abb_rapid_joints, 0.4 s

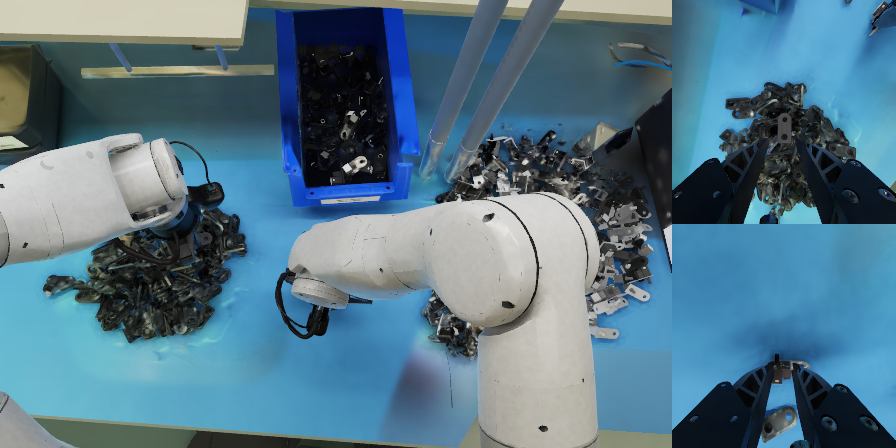R joints -156 98 122 -101 28 1 30, 311 9 16, 0 -1 -100, 19 98 0, 21. L joints 137 54 -107 -107 -83 37 -24, 377 251 107, 0 0 -100, -90 -43 -1, 34. Camera 149 -11 974, 29 2 -96, 7 -100 0
T_ROB_R: MoveAbsJ [-155.9,97.9,122.4,-101.2,27.7,1.1,29.6], vmax, fine, tool0;
T_ROB_R: g_MoveTo 20.6;
T_ROB_L: MoveAbsJ [137.0,54.2,-107.0,-107.1,-82.6,37.3,-23.6], vmax, fine, tool0;
T_ROB_L: g_MoveTo 34.3;

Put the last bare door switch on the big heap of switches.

T_ROB_R: MoveAbsJ [-151.8,96.5,124.0,-103.7,29.0,0.1,31.1], vmax, fine, tool0;
T_ROB_R: g_MoveTo 13.1;
T_ROB_L: g_MoveTo 35.1;
